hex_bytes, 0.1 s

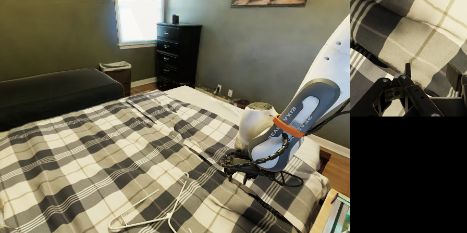R 279 574 461, 2 100 -2, -97 2 24, 53. Camera 721, 2 52 86, 100 -4 0

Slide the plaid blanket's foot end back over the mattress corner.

77C78B7F78007FF88465E
